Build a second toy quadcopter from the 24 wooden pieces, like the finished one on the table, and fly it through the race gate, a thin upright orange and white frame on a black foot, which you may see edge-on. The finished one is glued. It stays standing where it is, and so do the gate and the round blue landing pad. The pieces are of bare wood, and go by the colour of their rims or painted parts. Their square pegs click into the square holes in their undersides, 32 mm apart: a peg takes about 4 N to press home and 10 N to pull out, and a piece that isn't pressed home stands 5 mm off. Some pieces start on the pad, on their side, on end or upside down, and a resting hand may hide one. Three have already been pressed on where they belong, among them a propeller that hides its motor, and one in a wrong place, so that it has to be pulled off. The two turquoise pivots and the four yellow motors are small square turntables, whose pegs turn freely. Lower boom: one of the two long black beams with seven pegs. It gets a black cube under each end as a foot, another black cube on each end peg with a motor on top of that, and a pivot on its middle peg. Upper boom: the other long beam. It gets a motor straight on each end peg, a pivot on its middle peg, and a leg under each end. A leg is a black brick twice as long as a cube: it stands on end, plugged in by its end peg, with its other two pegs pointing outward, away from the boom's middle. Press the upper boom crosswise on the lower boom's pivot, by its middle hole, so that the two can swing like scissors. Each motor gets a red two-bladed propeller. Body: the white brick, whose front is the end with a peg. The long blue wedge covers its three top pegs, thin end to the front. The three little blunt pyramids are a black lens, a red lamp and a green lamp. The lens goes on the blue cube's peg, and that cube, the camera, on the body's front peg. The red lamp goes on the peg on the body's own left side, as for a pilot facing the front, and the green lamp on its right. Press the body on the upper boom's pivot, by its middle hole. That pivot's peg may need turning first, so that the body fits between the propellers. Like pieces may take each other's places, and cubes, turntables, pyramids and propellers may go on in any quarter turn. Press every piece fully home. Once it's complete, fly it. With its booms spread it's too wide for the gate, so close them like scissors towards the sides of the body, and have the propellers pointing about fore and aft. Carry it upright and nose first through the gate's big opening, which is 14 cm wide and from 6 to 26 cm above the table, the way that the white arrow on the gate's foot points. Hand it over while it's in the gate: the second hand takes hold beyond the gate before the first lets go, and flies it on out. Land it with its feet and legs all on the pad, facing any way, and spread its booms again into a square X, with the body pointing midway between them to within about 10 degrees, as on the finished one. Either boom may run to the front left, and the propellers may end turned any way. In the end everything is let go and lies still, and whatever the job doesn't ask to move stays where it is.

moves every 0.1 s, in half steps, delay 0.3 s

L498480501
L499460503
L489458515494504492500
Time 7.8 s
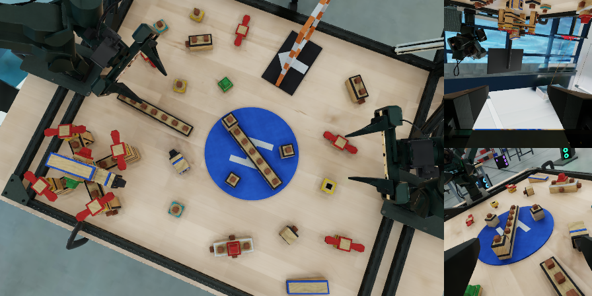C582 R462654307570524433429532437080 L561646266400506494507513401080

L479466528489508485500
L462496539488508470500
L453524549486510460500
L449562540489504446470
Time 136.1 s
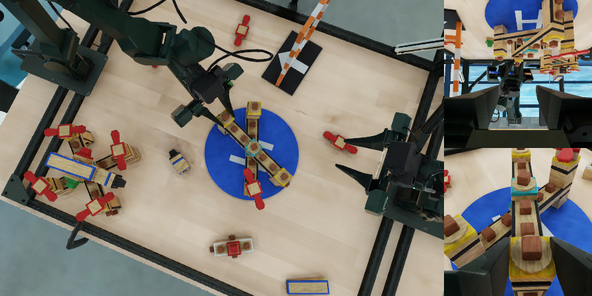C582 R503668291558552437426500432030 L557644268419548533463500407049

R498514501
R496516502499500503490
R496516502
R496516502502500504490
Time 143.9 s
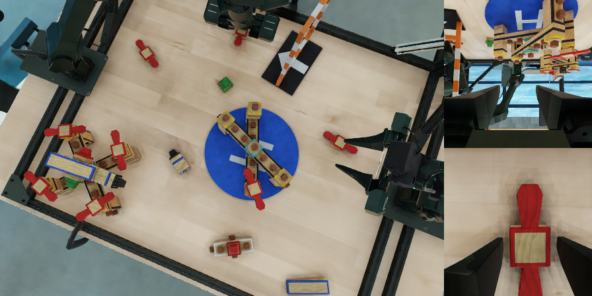C582 R512692363509597523594500466038 L557644268419548533463500407049

R500500500500500500490
R502500499499500498491
R500482500
R498466496500502500490
R494450470500516500490
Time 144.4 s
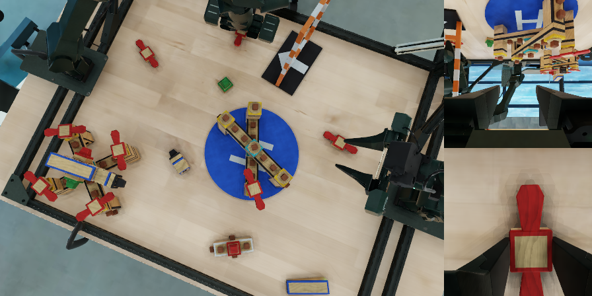C582 R512692363508597523594500466031 L557644268419548533463500407049

R488444444499530503490
R477444412499550503490
R465446393499560503490
R466448380498570501490
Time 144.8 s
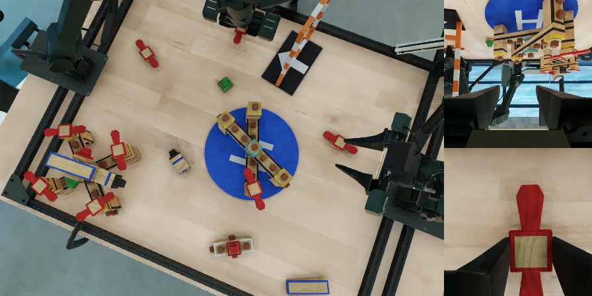C582 R511685360510597522592500460031 L557644268419548533463500407049

R471450376498574501490
R488450375500576500490
R501448376502576499490
R515448377501572497490
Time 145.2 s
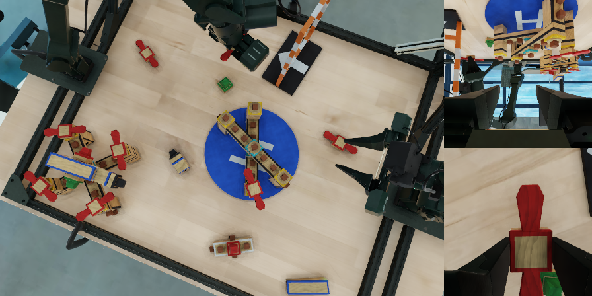C582 R506675342516597517572500431031 L557644268419548533463500407049

R520450380501568497490
R520464401501554497490
R516480422501542497490
R515500457500524500490
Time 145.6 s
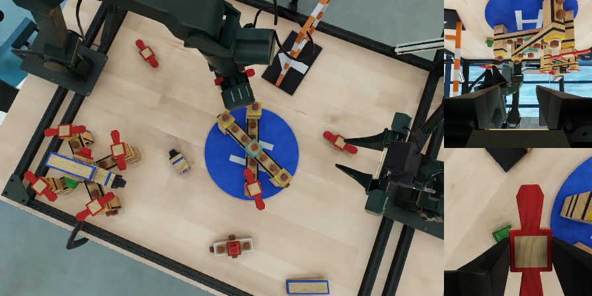C582 R506664317523597506527500404031 L557644268419548533463500407049

R517514478500510500490
R511514495
R504506498
hold
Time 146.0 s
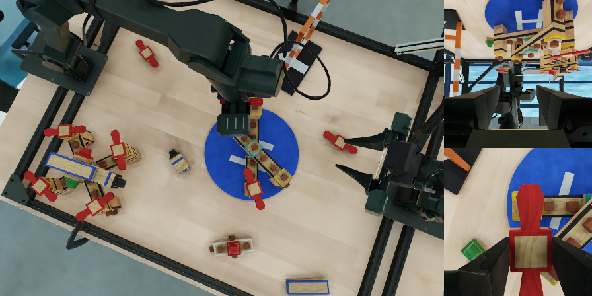C582 R510660301525597499496500400031 L557644268419548533463500407049

hold
R511500500
R521502498
R528502499501500502490
R530502500
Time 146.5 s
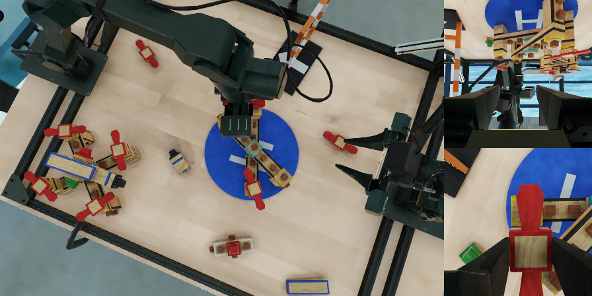C582 R511662300525597499495500400031 L557644268419548533463500407049

R523506499
R520510501499500503490
R508510499
R504504498
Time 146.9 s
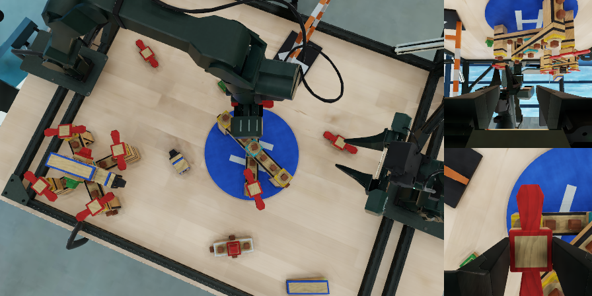C582 R516662300524597499496500400031 L557644268419548533463500407049

R499506498
R500506500
R498508501
R498506501
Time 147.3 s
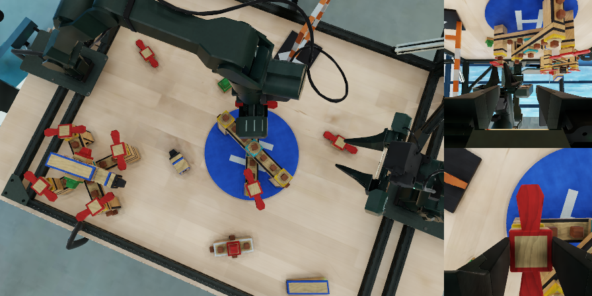C582 R518664300523597499496500400031 L557644268419548533463500407049

R499504503
hold
R498502501
R495502498
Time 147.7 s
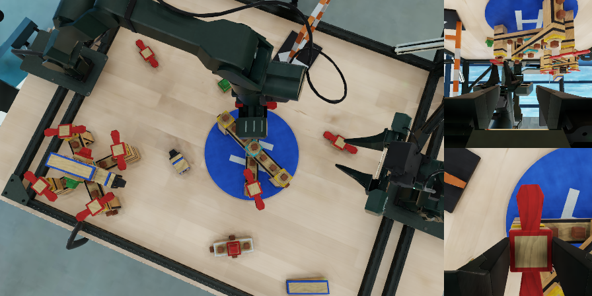C582 R518665300523597499496500400031 L557644268419548533463500407049

R497502497
R500502496
R504502498
R504502500
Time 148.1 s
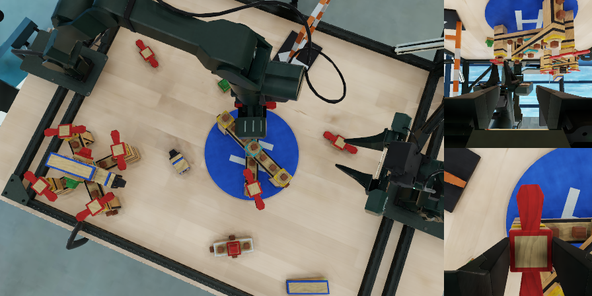C582 R518665300523597499496500400031 L557644268419548533463500407049

R501506502
R498510501
R498512501
R499514498
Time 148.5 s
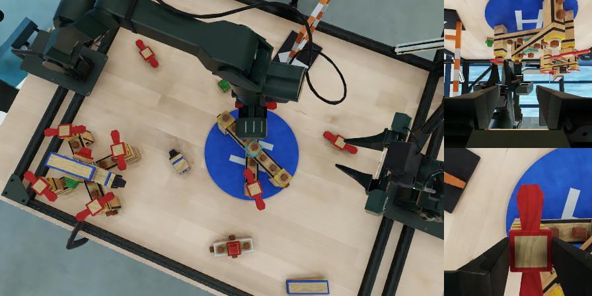C582 R518666300523597499496500400031 L557644268419548533463500407049

R498516501502500504490
R496514502
R498510501
R496508502
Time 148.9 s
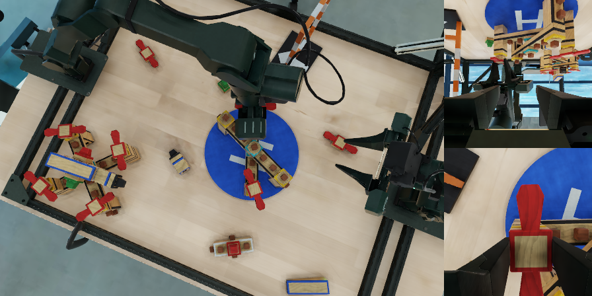C582 R518667300523597499496500400031 L557644268419548533463500407049

R496508502
R498508501
R500500500500500500490
R502492499
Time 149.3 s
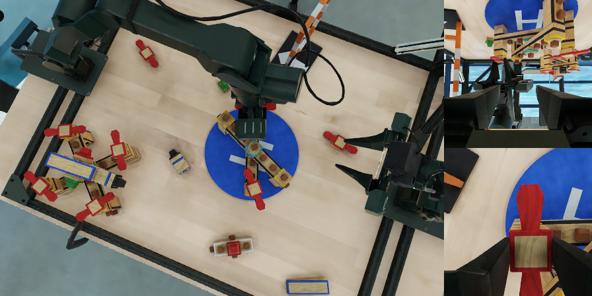C582 R518667300523597499496500400031 L557644268419548533463500407049

R500496500500510500490
R500498500499522498490
R500500500500542500490
R501500497500558500490
R500500496502570499490
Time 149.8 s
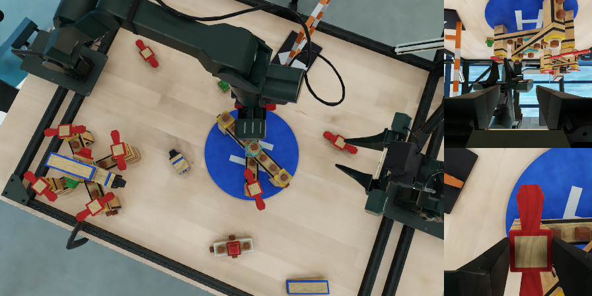C582 R518667300523597498491500400031 L557644268418548533463500407049

R499500498502574499490
R499500498502574499490
R497500499502576499490
R497500499502572499490
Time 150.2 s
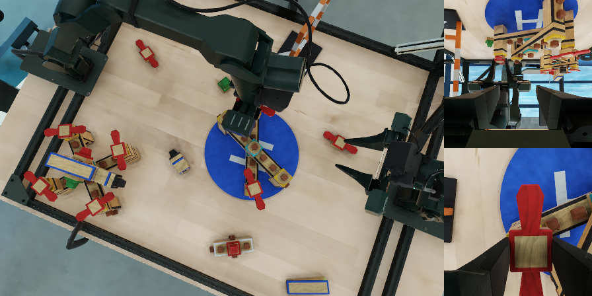C582 R519667300520597489453500412031 L557644268418548533463500407049

R497500499500566500490
R499500498500550500490
R500500500500536500490
R500500500501516502490
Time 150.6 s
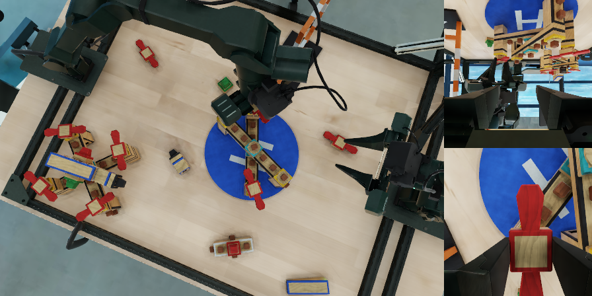C582 R518667299513597480416500446031 L557644268418548533463500407049

hold
hold
hold
hold
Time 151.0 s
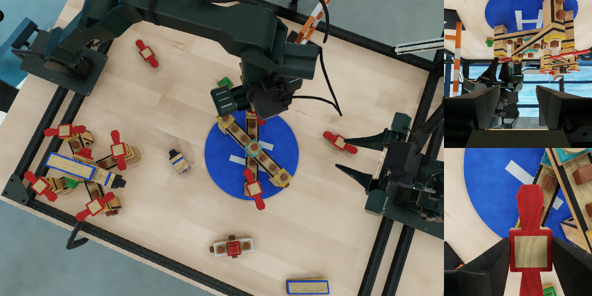C582 R518667299508597478406500465031 L557644268419548533463500407049

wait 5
R501502502500500500519
R500500500500500500519
R498482505500500500515
R495460509
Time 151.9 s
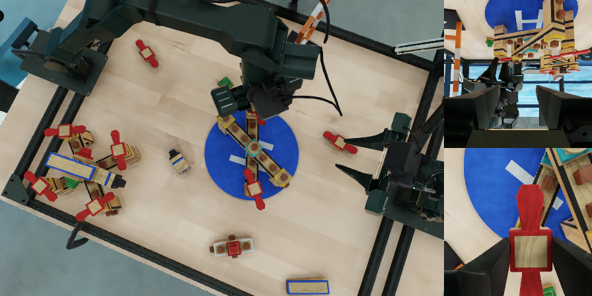C582 R518667299508597478406499465032 L557644268419548533463500407049

R479452513
R464456513500498500500
R449472517501496502500
R437484521501494502500
